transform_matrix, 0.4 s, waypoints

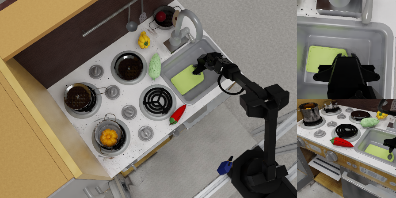R 404 -121 -24, 40 3 -92, 8 -100 0, 22. Camera 198 284 1070, 19 -16 -97, -62 -79 1
matrix: 0.914 0.081 0.398 0.404 0.074 -0.997 0.033 -0.121 0.399 -0.001 -0.917 -0.024; gripper: 0.022

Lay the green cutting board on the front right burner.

matrix: 0.917 0.031 0.398 0.401 0.029 -1.000 0.013 -0.123 0.398 -0.001 -0.917 -0.031; gripper: 0.023
